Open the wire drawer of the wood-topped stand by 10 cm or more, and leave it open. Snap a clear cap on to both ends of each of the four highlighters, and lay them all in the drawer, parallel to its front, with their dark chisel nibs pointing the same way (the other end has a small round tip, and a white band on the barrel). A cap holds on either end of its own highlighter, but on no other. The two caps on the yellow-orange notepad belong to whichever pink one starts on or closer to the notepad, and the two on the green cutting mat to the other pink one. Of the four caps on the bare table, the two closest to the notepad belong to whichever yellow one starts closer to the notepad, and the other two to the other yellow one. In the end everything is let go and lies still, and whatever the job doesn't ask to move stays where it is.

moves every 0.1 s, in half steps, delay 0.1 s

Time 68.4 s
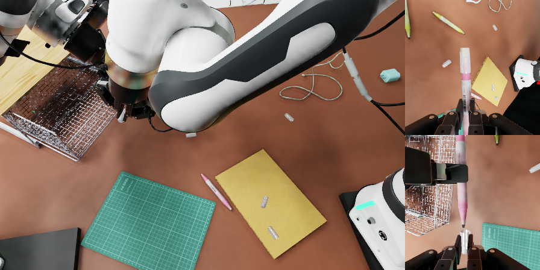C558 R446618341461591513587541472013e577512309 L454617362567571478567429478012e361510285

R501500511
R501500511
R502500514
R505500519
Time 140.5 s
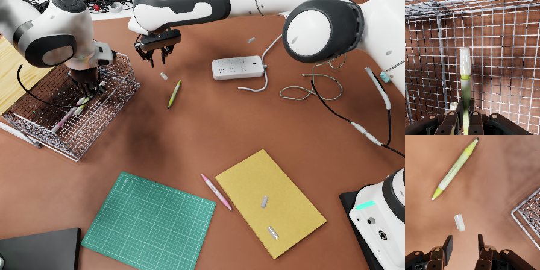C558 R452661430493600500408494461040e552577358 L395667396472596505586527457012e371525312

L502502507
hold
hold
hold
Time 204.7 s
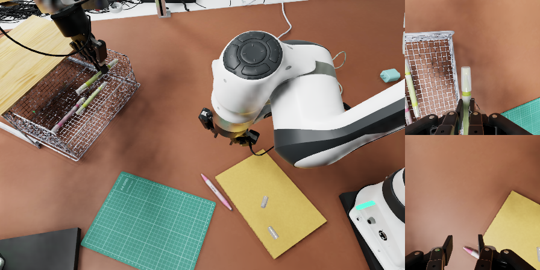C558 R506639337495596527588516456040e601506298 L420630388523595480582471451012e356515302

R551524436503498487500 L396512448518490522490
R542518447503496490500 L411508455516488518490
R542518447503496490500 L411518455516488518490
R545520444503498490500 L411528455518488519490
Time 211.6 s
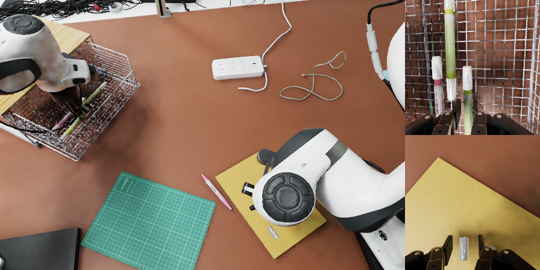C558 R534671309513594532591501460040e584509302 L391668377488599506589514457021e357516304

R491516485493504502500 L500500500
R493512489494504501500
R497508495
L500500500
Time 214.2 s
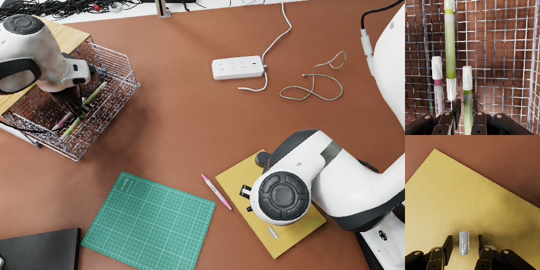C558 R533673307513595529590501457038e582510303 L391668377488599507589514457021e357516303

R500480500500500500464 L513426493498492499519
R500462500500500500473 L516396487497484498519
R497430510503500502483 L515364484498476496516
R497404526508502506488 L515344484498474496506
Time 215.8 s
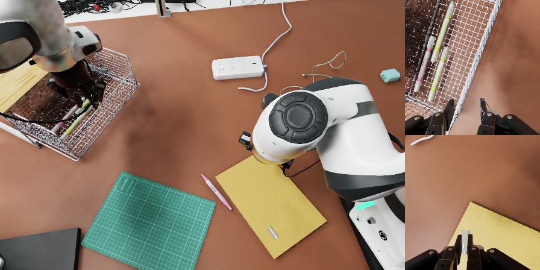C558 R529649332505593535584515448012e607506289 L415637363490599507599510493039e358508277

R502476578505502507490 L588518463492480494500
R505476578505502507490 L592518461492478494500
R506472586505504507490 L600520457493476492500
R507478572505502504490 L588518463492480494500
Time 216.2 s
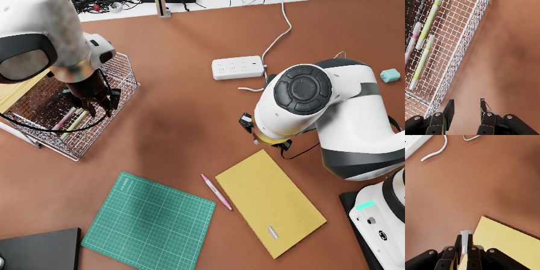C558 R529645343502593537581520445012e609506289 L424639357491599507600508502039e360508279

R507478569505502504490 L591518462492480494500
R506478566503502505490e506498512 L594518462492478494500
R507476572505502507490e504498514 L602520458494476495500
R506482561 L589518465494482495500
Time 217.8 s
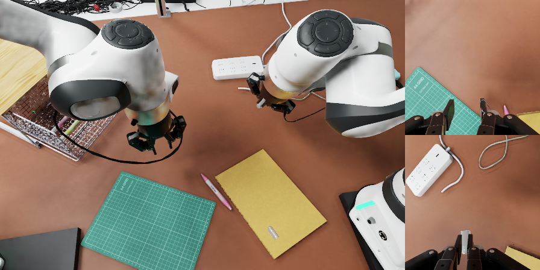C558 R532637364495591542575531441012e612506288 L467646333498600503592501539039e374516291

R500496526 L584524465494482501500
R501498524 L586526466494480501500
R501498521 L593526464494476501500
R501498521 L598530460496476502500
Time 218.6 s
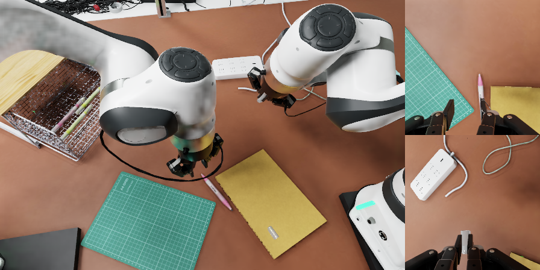C558 R533635368495590544575532443012e612506289 L489650320501600502583498556039e386524296

R496506499e499498517 L556528483496486502500
R498506499e502498517 L547524486496488505500
R497504498 L540526488496490505500
R495502493 L533526493498492503500
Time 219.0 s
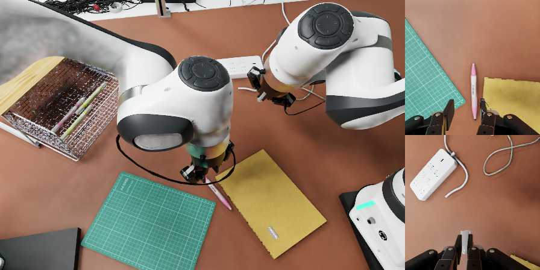C558 R533636369495590543576531443012e612506290 L496652317502600501579498561039e391527297

R495500491 L529528495498494503500
R498498493 L525528497499494504500
R501498496 L524526499499496504500
R503498500 L520528501
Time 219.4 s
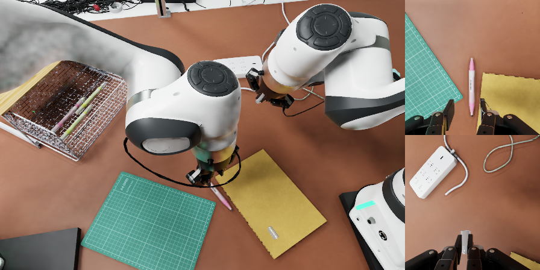C558 R532636368495590543576531443012e612506291 L498653315502600500577499563039e393529298

R504498501 L516532502
R506498502 L512530504
R504498501 L511526506
R504498501 L512520504
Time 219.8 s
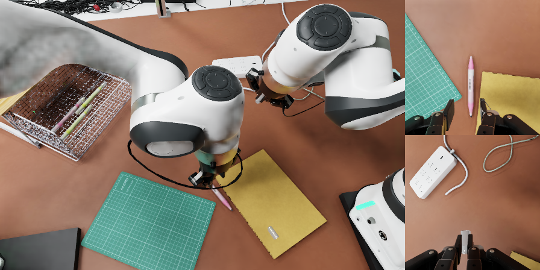C558 R532636368495590543576531443012e612506291 L499655315501600500577499563039e394531298

R503498500 L512516504
L510514503
L507510501
L504506501
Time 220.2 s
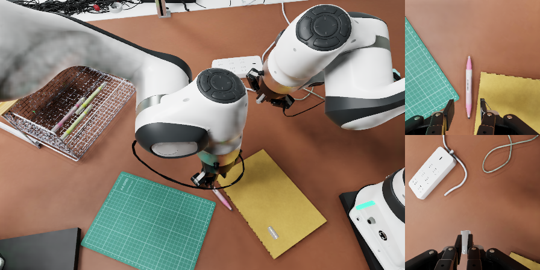C558 R532636368495590543576531442012e612506291 L500657315500600500577500564039e396532299

hold
hold
L497496500
L496498499
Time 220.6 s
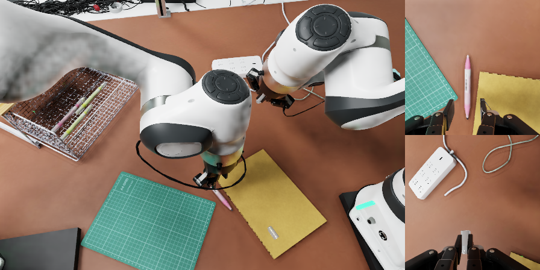C558 R532636368495590543576531442012e612506291 L501658316500600500577500564039e397533299

L496498499
L496498499
L496498499
L496498499
L496498499
L496498499
L496498499
L496498499
L496498499
L496498499
L496498499
L496498499
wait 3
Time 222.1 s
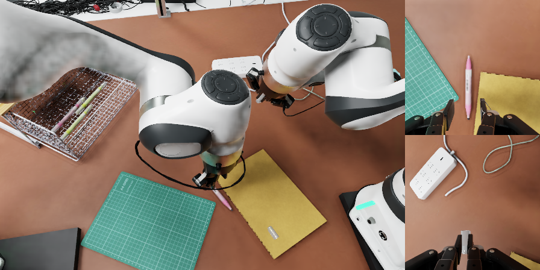C558 R532636368495590543576531443012e612506291 L500658315499600500577500564039e397533299

hold
hold
hold
L496514505498500499490
L491528508498500499490
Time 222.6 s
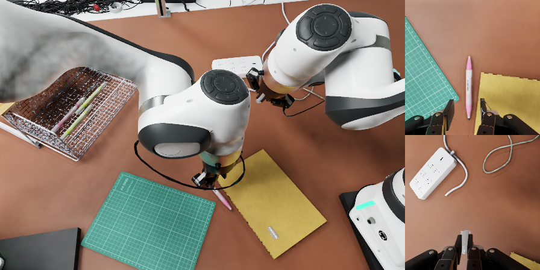C558 R532636368495590543576531443012e612506291 L500657316499600500577500564038e396533299

L486550514498502499493
L484562518
L490558515
L497558510500506497500
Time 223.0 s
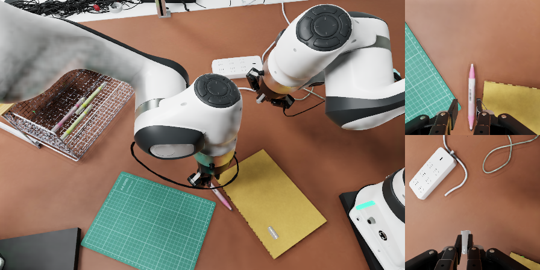C558 R532636368496590543576531443012e612506291 L496662318498600500576501564029e396533300

L504554508498506496500
L506550505498506496500
L510546503498506496500
L513542503500506497500
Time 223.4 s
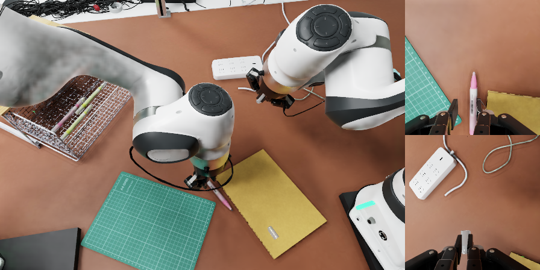C558 R532636368496590543576531443012e612506291 L494668319499600500577501564029e397535302

L514538501
L514532501
L516532500
L517530501
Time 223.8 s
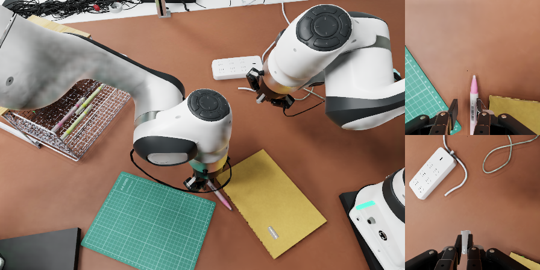C558 R532636368496590543576531443012e612506291 L494672319499600500577501563029e398537303

L517530501
L517528501
L518524499
L518520499
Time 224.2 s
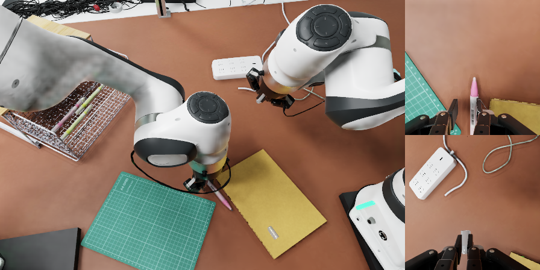C558 R532636368496590543576531442012e612506291 L494674319499600500578501563029e398538303

L518518499
L518516499
L518514499
L516510500
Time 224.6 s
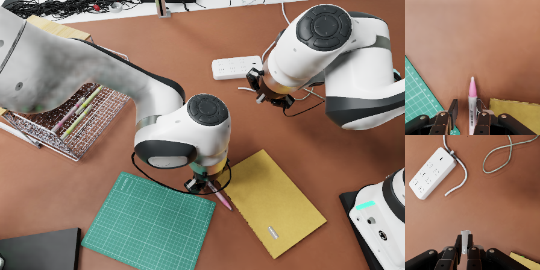C558 R532636368496590543576531443012e612506291 L494675319499600500578500563029e399538303

L513506503
L508502503
L502498504
hold
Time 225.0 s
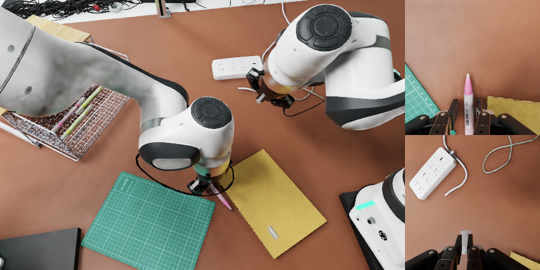C558 R532636368495590543576531443012e612506291 L496676319500600500578500562029e400540303

hold
hold
hold
hold
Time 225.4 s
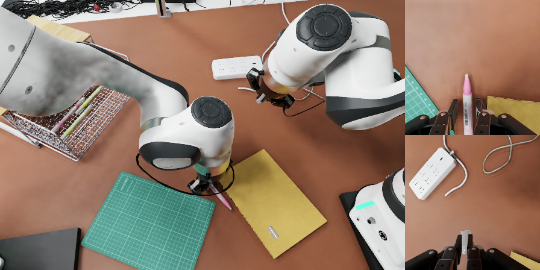C558 R532636368496590543576531442012e612506291 L496676319500600500578500562029e400540304

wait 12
L497498498
L497500498
L498500496
L498500496
L498500496497500500470
L498500496498500499470
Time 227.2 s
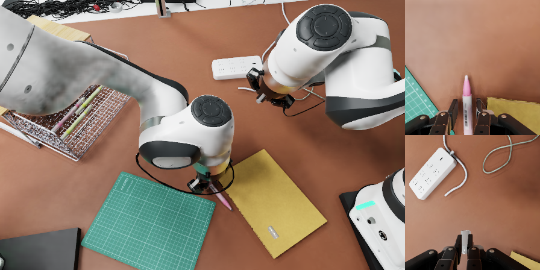C558 R532636368496590543576531442012e612506291 L496676319500600500578500562028e400540304

L500500497498498499473
L500500497498498499483
L500500497498498499488
L500500497498498499488
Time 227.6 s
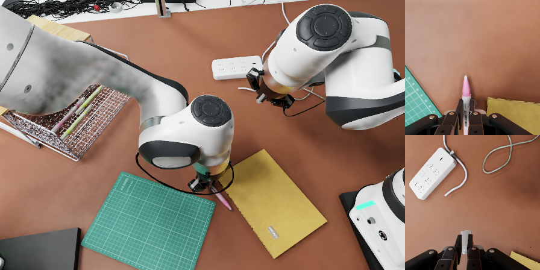C558 R532636368496590543576531442012e612506291 L496676319500600500579500562012e400540304

L500500497498498499488
hold
hold
hold
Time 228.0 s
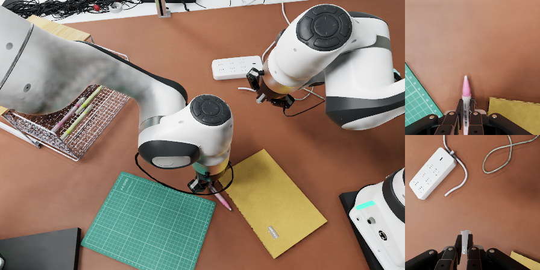C558 R532636368495590543576531442012e612506291 L496676319500600499578501562012e400540304

hold
L503482500
L503462500
L499436504499502494490
L491414511497502490490
L484424513497502490490
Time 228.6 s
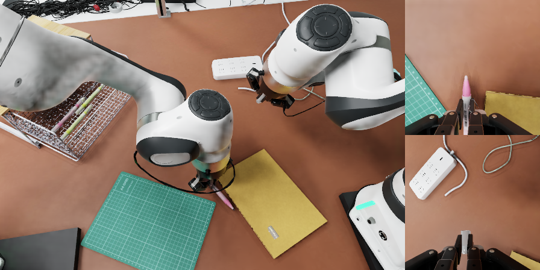C558 R532636368495590543576531442012e612506291 L497673319502600499578499563012e399538303

L469428529496502486490
L459436539496504482490
L450438547495504478490
L442440554494506475490
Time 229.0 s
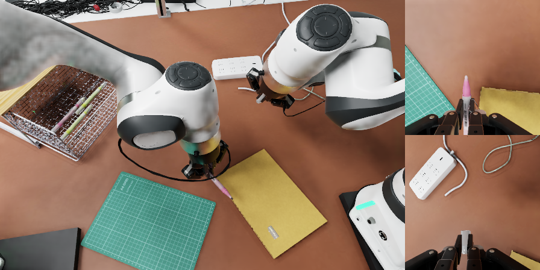C558 R532636368495590543576531442012e612506291 L495661322509600496578496563012e391531303

L440438557494506475490
L440438557495506473490
L456454539499506482490
R488496496 L459454539499506482490
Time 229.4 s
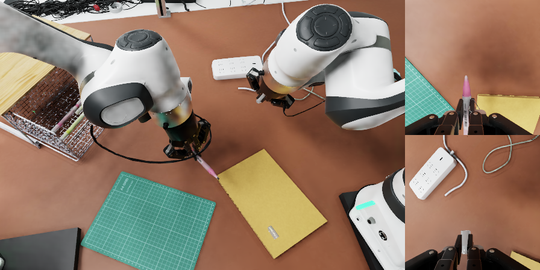C558 R532636368495590543576531442012e612506291 L486652332523597491577488562012e378523304

R477494490500498500490 L463452537499508479490
R466492486502496501490 L461442546497510475490
R467492490 L468454541501508480490
R451488484502496501490 L466452547503510480490
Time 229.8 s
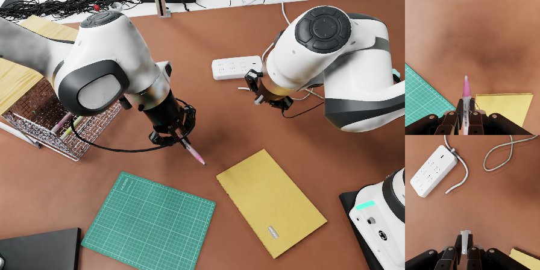C558 R531636366495590543576532443012e612506291 L480645338532594488578481560012e369519304

R438486479499496502490e487498526 L467448548503514477490
R423484472499494502490e481496531 L465438551503516474490
R438490479 L474450543503512480490e465482480
R433494478498496499490 L474452543505516481490e471484479
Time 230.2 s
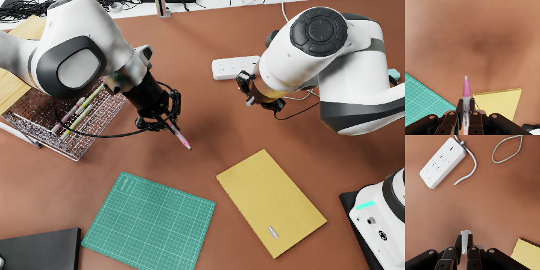C558 R525633363491590544577534446012e612506291 L474640344541590486578474557012e362517303

R425494476498496496490 L477450535508520481490
R410492469500494497490 L477442535507524478490
R421496474 L481448531506520482490
R418496471498496496490 L482450532508520483490
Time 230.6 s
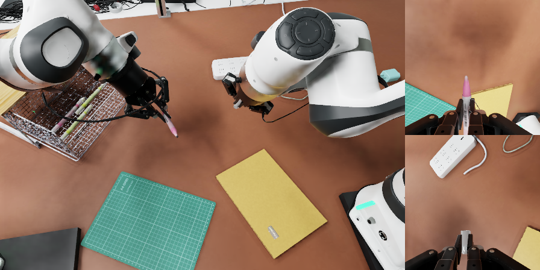C558 R514630359487589544579536450012e610506293 L468635351550585484579463549012e356515301

R416496471498496496490 L486452530511522483490
R406492467498496496490 L486448530511526480490
R421496474 L493456525510522485490
R418496471498496496490 L493456525510522485490
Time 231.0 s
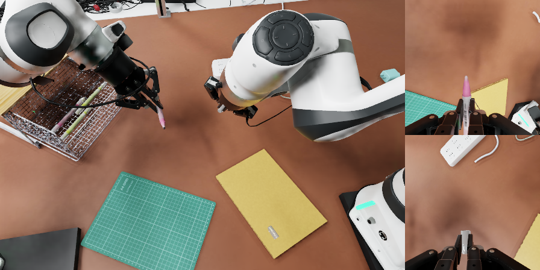C558 R504628354484589543581537454012e606505295 L463631356554582483580455540012e352514300

R414496470500496497490 L499454524512524484490
R405494466500494497490 L499450524513526480490
R421498474 L503456522511520483490
R418498471501496496490 L504456524511522483490
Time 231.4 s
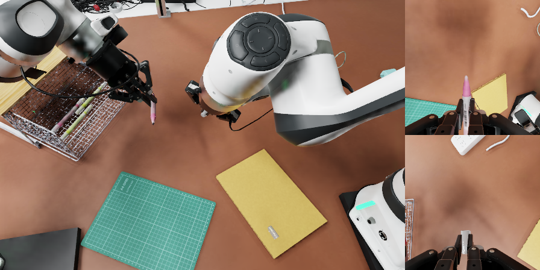C558 R494626350482589543582538457012e602506297 L460629358557580482581449530012e350513300

R414496473501496496490 L505456522514524483490
R404494467502494497490 L507454523515526481490
R419498474 L509456520509522482490
R416498474502496497490 L511456521511522480490
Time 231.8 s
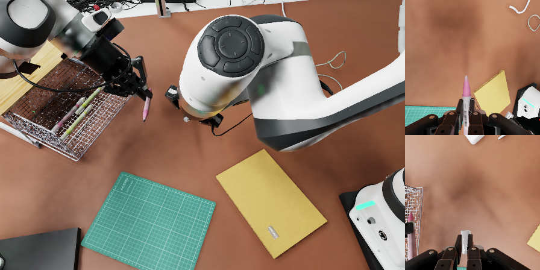C558 R482623345479588542583539460012e596506300 L457626361559579482581443516012e347513300

R413496475502496497490 L511454524512524479490
R403494472504494498490 L510450526515526478490
R418496478504496498490 L513452523512522482490
R415498476504496498490 L511452524512524482490
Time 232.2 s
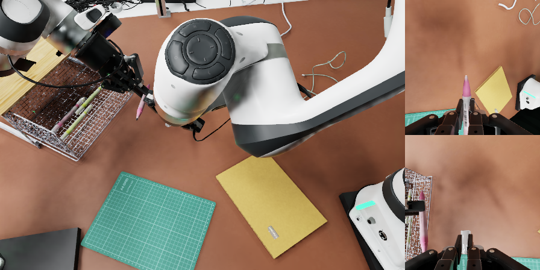C558 R472621340476588541584540464012e590507302 L455625362562577481578438504012e344514301

R410498475505496497490 L513450526515526481490
R403494472505494497490 L512450527519528479490
R397494469504494498490 L510450529519528479490
R397496472504494498490 L509452527516524480490
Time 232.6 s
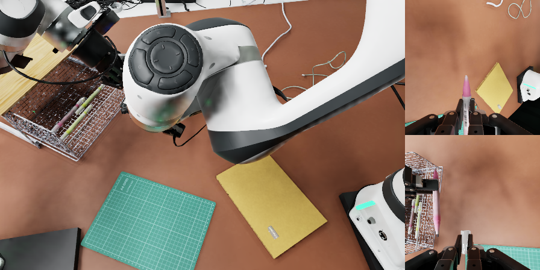C558 R461619335474587541585541468012e584509304 L454623364564575480575434491012e341515302

R409498479504496498490 L510454526514520483490
R420502498505498497490 L514456521508514486490
R432502512505498497490 L518460519504510488490
R442504518505498497490 L519462518502508491490
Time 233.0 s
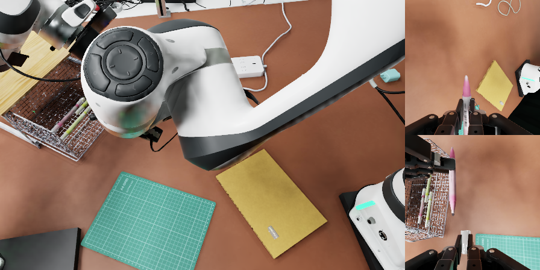C558 R451616332471587540586542471012e578511307 L453622365566573480570431482012e338516304

R460506525505500497490 L518462519501506493490
R476508527505500497490 L518462519502506494490
R486510530505500494490 L515468517502504494490
R492510532505498494490 L511478511
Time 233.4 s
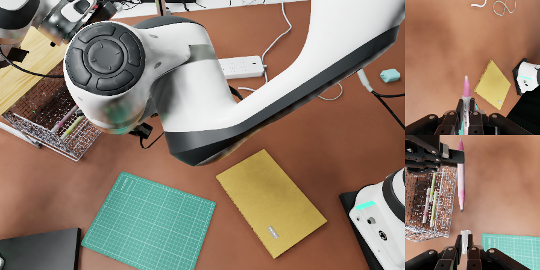C558 R447616333471587540586543471012e575513309 L454619366567572479568430479012e337516305

R492508529505498494490 L506490502
R492508529504498495490
R493508528 L500504497
R493508522 L500504497
